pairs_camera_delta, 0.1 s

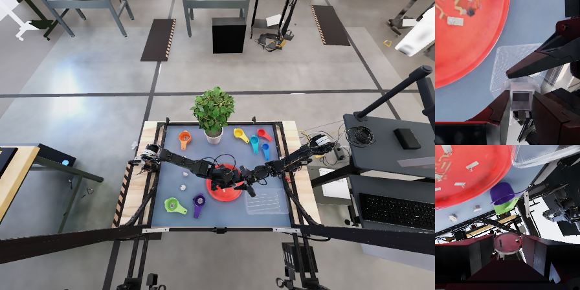R 102 234 874, -87 45 20, 15 64 -75, 32. L 87 227 863, 67 47 58, 74 -47 -48, 17. Camera 1035, 0 -43 -90

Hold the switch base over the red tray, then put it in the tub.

R: position x=+0 y=+1 z=+1 rotation rx=+0.0 ry=+0.1 rz=-0.1 grip=-32 | L: position x=+0 y=+0 z=+0 grip=+11
